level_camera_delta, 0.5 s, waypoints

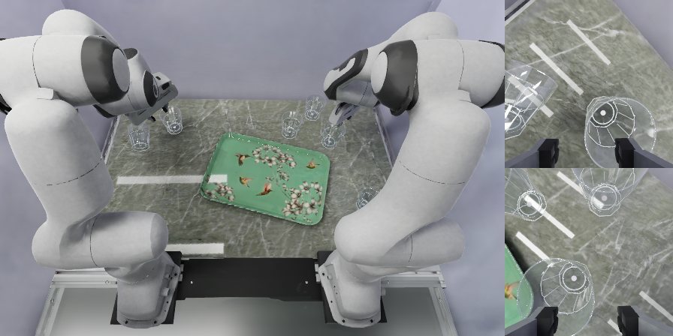R 367 817 709, -7 99 -7, 74 10 66, 48. L -337 814 724, 7 99 8, 68 -10 72, 48. Camera 935, 2 86 51, 100 -2 0

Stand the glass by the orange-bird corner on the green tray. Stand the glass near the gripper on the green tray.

R500535500500500500494 L505539498499500500495
